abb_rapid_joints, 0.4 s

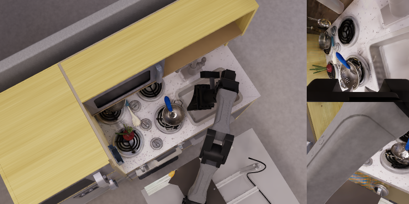R joints -46 132 111 -76 -42 -26, 339 -204 92, 43 53 -73, -22 -73 -65, 27. Camera 102 117 1647, 21 -12 -97, -50 -87 0
MoveAbsJ [-45.7,131.7,111.4,-76.0,-42.4,-25.8], vmax, fine, tool0;
g_MoveTo 26.6;

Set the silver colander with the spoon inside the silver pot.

MoveAbsJ [-45.9,133.4,110.9,-78.0,-43.6,-26.4], vmax, fine, tool0;
g_MoveTo 26.3;
